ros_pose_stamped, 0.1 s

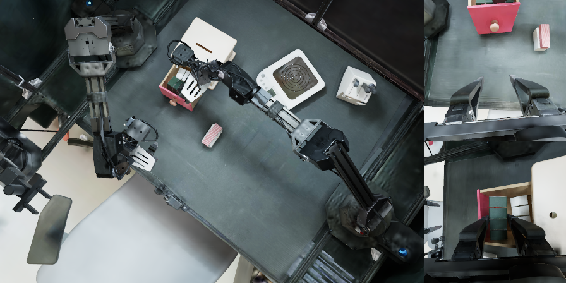R -30 195 82, -32 49 -81, 94 8 -32, 37. L -222 185 81, 59 8 -80, 10 -99 -2, 56. Camera -243 -85 1218, 12 9 -99, 61 -79 0
right_pose: {position: {x: -0.0298, y: 0.1949, z: 0.0818}, orientation: {x: -0.674, y: -0.671, z: -0.064, w: 0.302}}
right_gripper: {position: 0.0365}
left_pose: {position: {x: -0.2225, y: 0.1850, z: 0.0810}, orientation: {x: -0.948, y: -0.044, z: -0.314, w: 0.026}}
left_gripper: {position: 0.0558}

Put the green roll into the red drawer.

right_pose: {position: {x: -0.0298, y: 0.1990, z: 0.0806}, orientation: {x: -0.673, y: -0.674, z: -0.063, w: 0.297}}
right_gripper: {position: 0.0238}
left_pose: {position: {x: -0.2223, y: 0.1852, z: 0.0809}, orientation: {x: -0.948, y: -0.044, z: -0.314, w: 0.026}}
left_gripper: {position: 0.0562}
